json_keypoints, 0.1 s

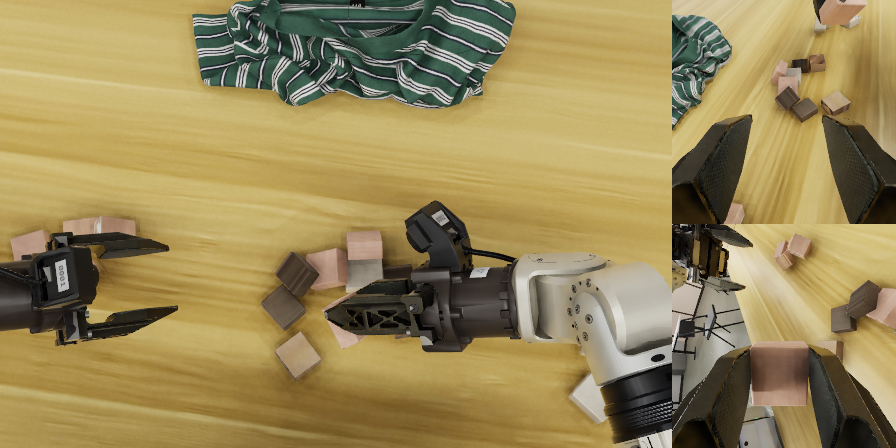R 249 -4 125, -6 89 -46, 55 -35 -76, 30. L 249 145 119, 36 -83 -42, -93 -33 -15, 44. Camera 93 -19 774, 32 5 -95, 16 -99 0
{"right": {"points": [256.2, -110.6, 179.6, 235.1, 4.8, 143.9, 262.7, -13.0, 105.7]}, "left": {"points": [205.9, 244.8, 169.7, 219.2, 134.4, 114.5, 278.7, 155.2, 123.9]}}

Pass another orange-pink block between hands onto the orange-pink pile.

{"right": {"points": [258.1, -116.1, 176.4, 248.4, 1.3, 151.2, 257.3, -3.4, 133.9]}, "left": {"points": [199.8, 221.7, 164.3, 210.2, 102.2, 129.8, 274.3, 124.0, 142.4]}}
